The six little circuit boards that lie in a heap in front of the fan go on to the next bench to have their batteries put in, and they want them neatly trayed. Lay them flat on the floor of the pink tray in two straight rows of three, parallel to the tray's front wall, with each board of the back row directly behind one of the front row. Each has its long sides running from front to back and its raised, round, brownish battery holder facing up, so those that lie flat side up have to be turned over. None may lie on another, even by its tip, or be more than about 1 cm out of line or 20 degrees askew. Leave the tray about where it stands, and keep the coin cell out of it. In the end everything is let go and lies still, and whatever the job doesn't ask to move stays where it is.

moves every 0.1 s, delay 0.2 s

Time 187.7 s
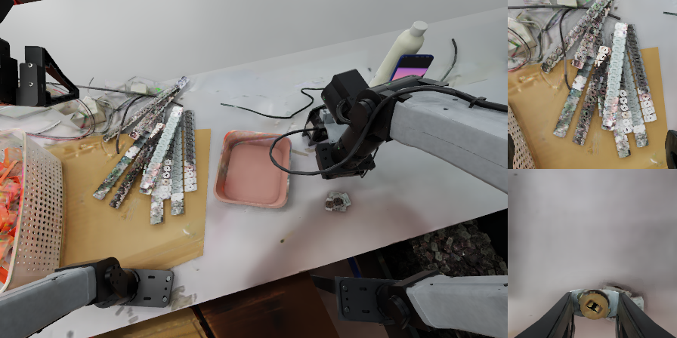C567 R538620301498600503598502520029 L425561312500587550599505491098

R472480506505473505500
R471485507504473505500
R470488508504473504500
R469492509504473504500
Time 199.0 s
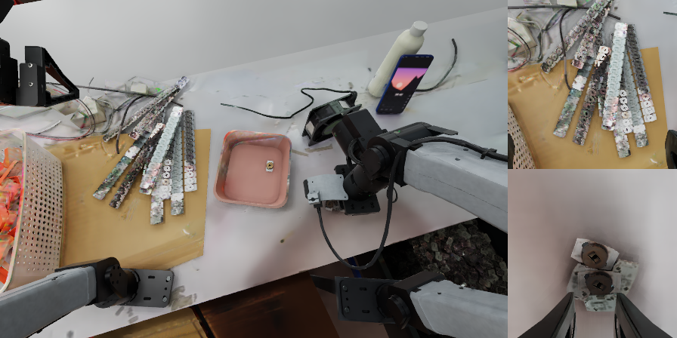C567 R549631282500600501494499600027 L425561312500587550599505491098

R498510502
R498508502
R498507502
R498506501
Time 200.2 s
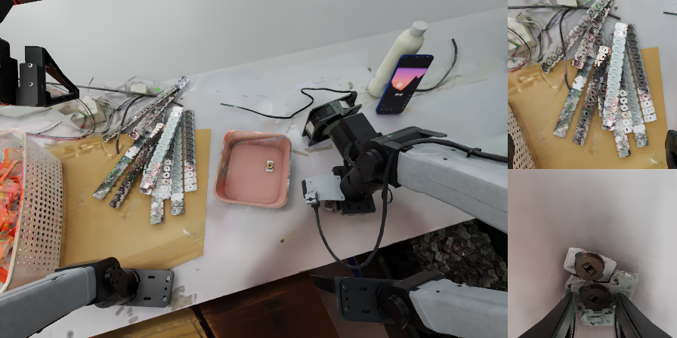C567 R548634282500600501495499600027 L425561312500587550599505491098

hold
R500501500
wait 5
R500501500500500500488
R500501500500500500488
R500500500500500500493
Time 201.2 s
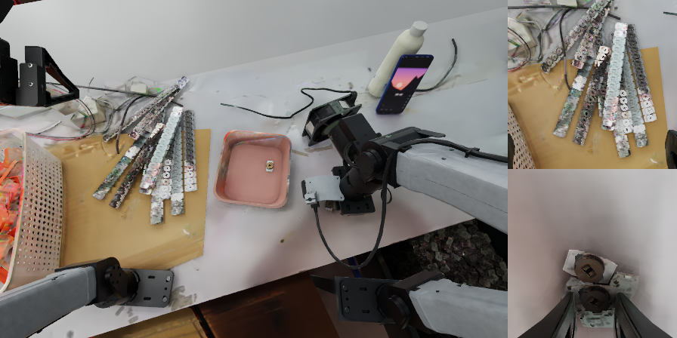C567 R548634282500600501495499600022 L425561312500587550599505491098

hold
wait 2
R499492500500500500495
R498484500500500500495
R492469502500502500495
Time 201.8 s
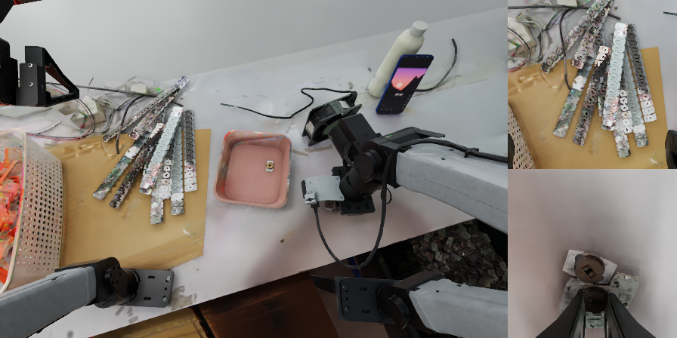C567 R548634282500600501495499600015 L425561312500587550599505491098

R486454506501503501505
R471446510502505501500
R461446509500507501500
R458459505498508500500
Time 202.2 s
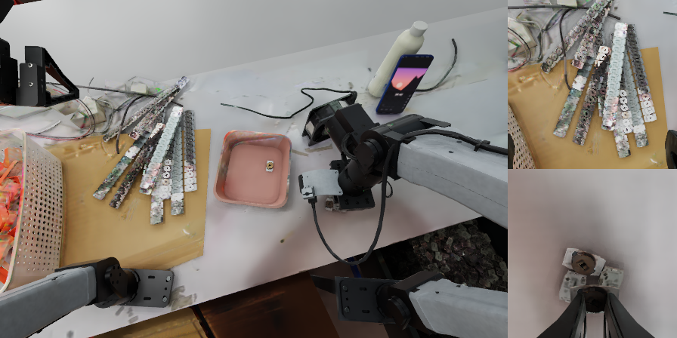C567 R544625285499600503495497600015 L425561312500587550599505491098

R462475503496509499500
R466485501495510498500
R478490500496508498500
R475493504498507499500
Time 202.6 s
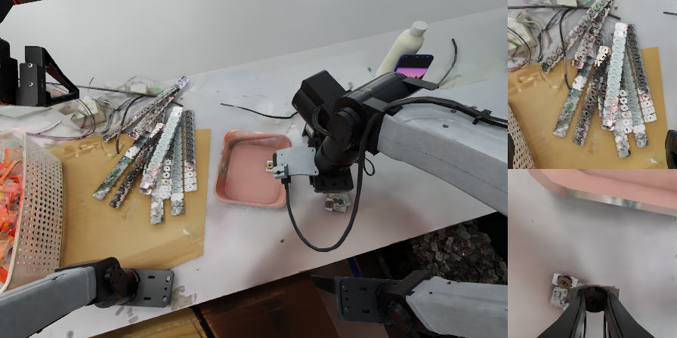C567 R529615289499600503499497600015 L425561312500587550599505491098

R471497506498507500500
R461500510499507500500
R470499508500506500500
R474506507500506501500
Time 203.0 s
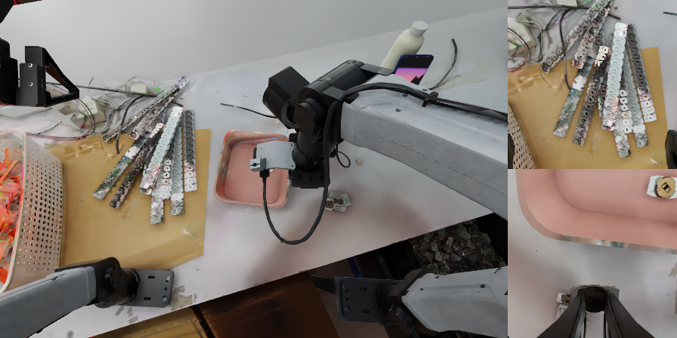C567 R519615292501600501503499600015 L425561312500587550599505491098

R478511507500506501500
R476515509501506501500
R474515510502505502500
R479507510503504503500
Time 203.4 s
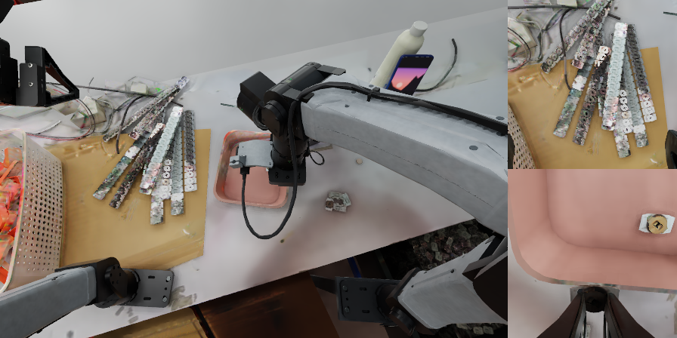C567 R512620292503600499507500600015 L425561312500587550599505491098

R484505511503504503500
R488505510503503503500
R490507508502503503500
R492507506502502503500
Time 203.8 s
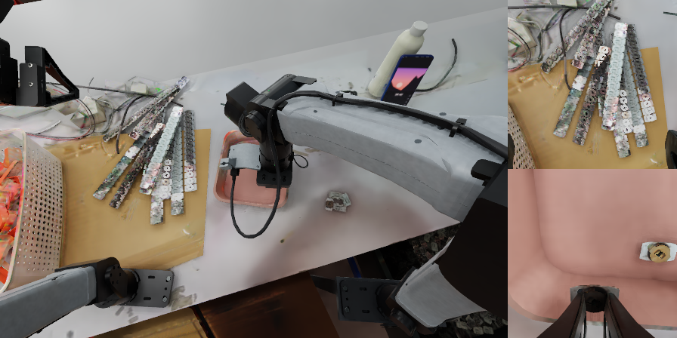C567 R508624294502600500510500599015 L425561312500587550599505491098

R493507504501502502500
R494509502
R495510502
R495510501500502501500
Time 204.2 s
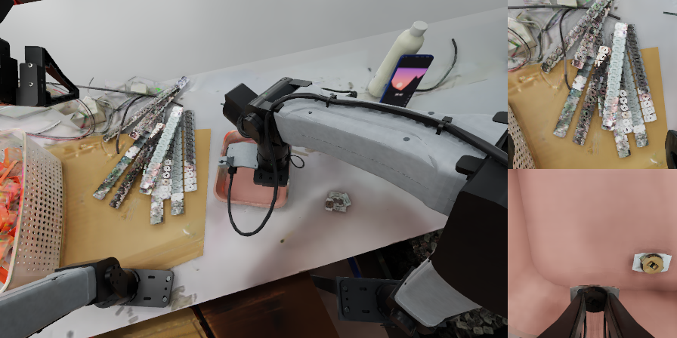C567 R507626295501600502512498599015 L425561312500587550599505491098

R496506501
R497503501
R497502501
R497502500
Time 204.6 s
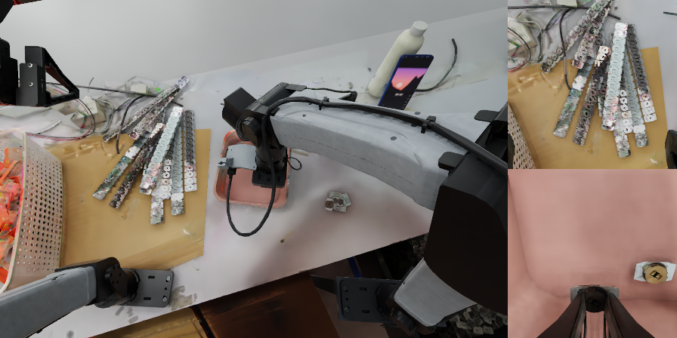C567 R506628295501600502513498599015 L425561312500587550599505491098

R498501500
R498501500
hold
hold
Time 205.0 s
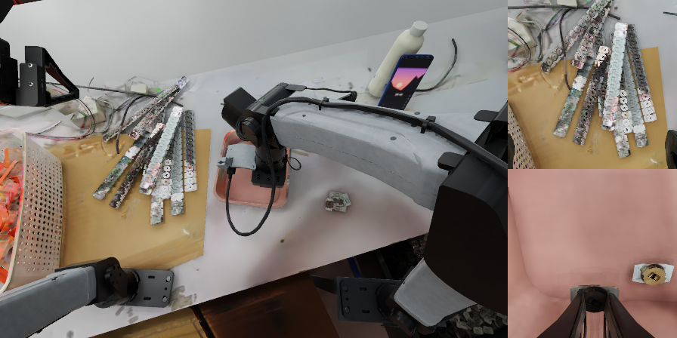C567 R506628296501600502513498599015 L425561312500587550599505491098

hold
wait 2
R499505498500498500500
R500509497500497500500
R501511496500496500500
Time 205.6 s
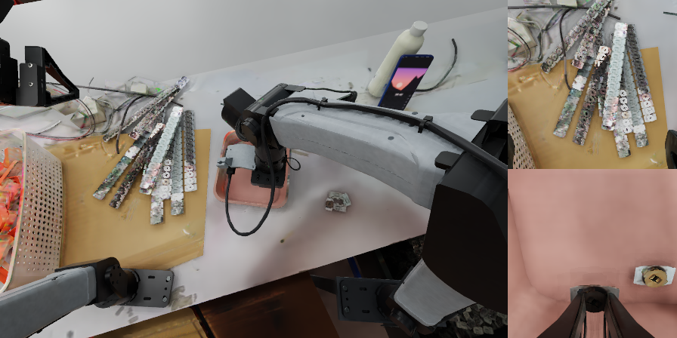C567 R505628296500600502514498599015 L425561312500587550599505491098

R501509498500497500500
R500507500501497501500
R499506502501497501500
R500507501
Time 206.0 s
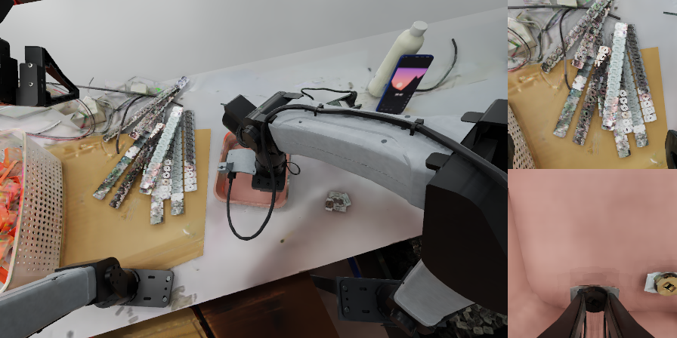C567 R506631294500600501513499599015 L425561312500587550599505491098

R499506501
R500507500
R500507500
R500505500
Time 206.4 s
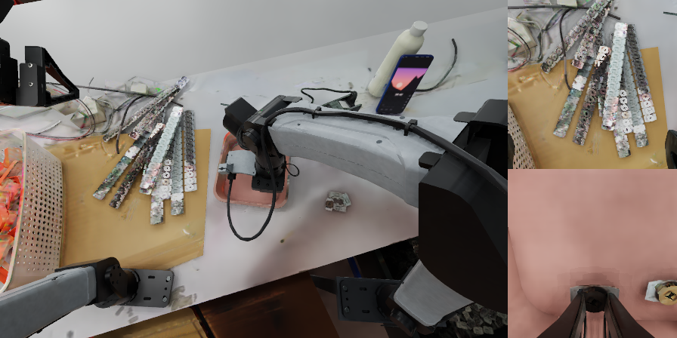C567 R506633295500600502513498599015 L425561312500587550599505491098

R500503500
hold
hold
hold
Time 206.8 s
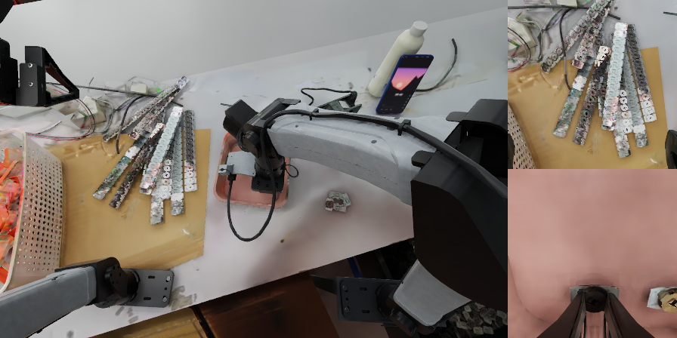C567 R505635295500600502513498599015 L425561312500587550599505491098

R501501499500498500514
R501500499500498500510
R501500500500499500506
hold
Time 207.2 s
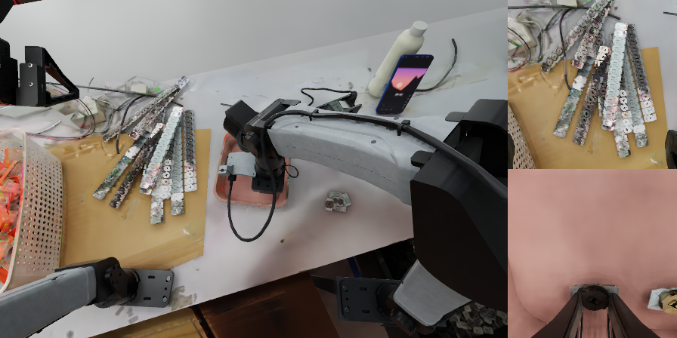C567 R506635294500600502511498599026 L425561312500587550599505491098

hold
hold
R501491501
R501483500
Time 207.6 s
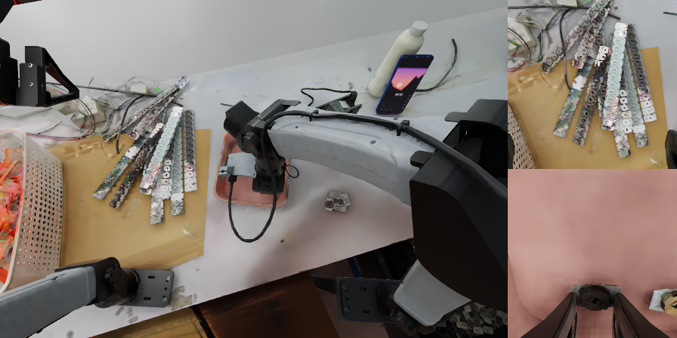C567 R506635294500600502511498599025 L425561312500587550599505491098

R507468498
R512453498501503500500
R527443494502504501500
R540441489502506502500
R551456486500506500500
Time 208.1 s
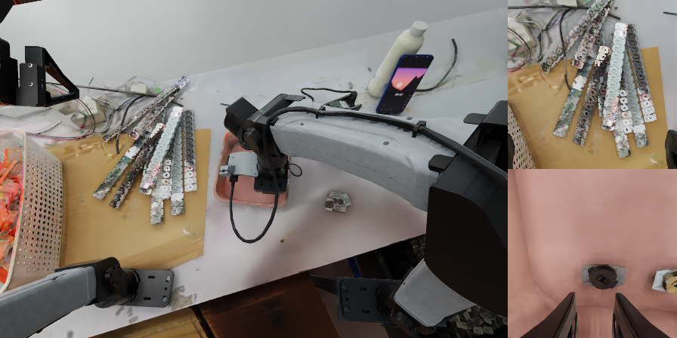C567 R509625293499600502512498599025 L425561312500587550599505491098

R554475481498506498500
R551488479497504497500
R548497480498503498500
R546499483500503499500
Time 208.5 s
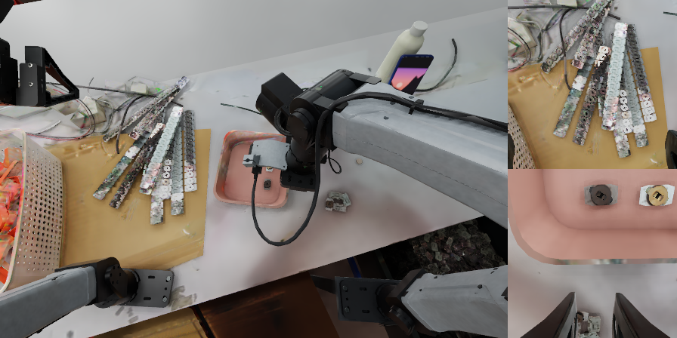C567 R523617289500600502518498598025 L425561312500587550599505491098

R544501486501503500500
R539508489501503501500
R533512493502502501500
R526513495503501501500
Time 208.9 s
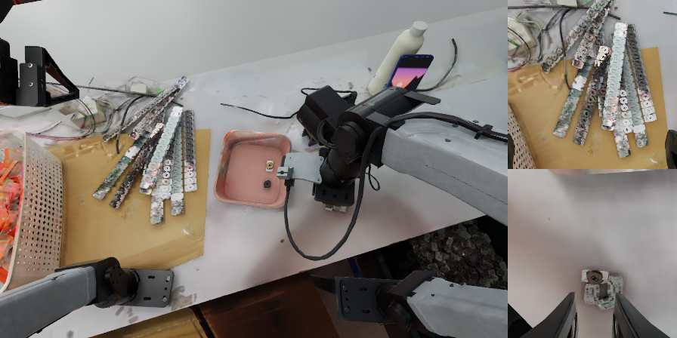C567 R537619282501600499522500597025 L425561312500587550599505491098

R520511498504501502500
R513505502504500502500
R508505504504501502500
R505506505504501501500
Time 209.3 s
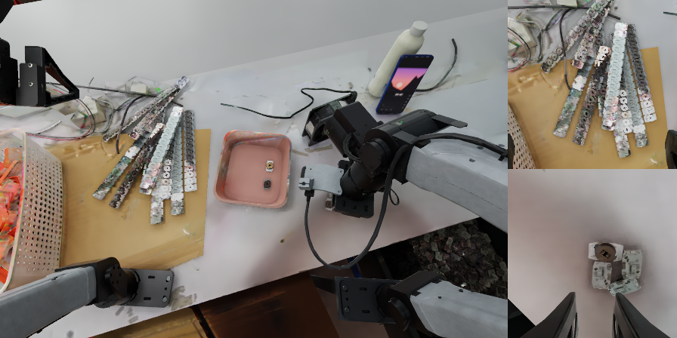C567 R545624279501600498524501597025 L425561312500587550599505491098

R504508503503501501500
R504507503503502501500
R504506503503502501500
R504506503502502501500
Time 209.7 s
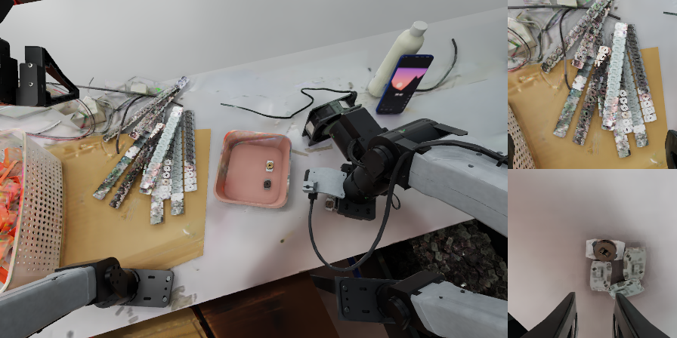C567 R546627279501600500524500597025 L425561312500587550599505491098

R504505503502502501500
R504504503502502500500
R503502502
R502501502
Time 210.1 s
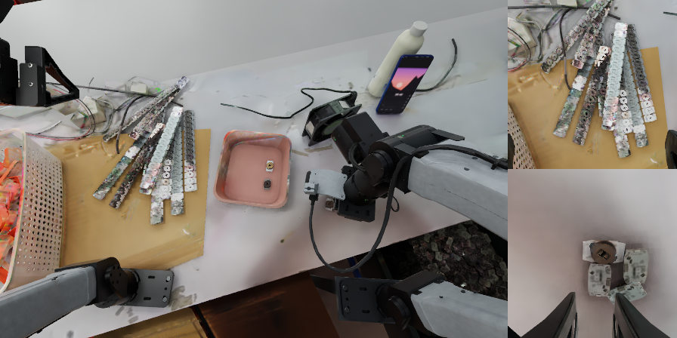C567 R547629279500600501525499597025 L425561312500587550599505491098

R502500502
R502499502
R503500501
R503499501
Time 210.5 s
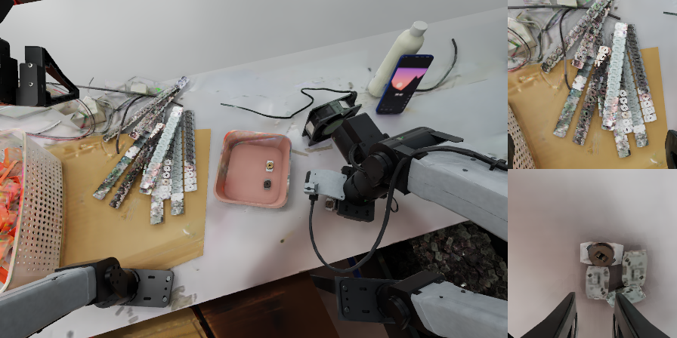C567 R547630280500600501525499597025 L425561312500587550599505491098

R503500501
R502500500
hold
hold
hold
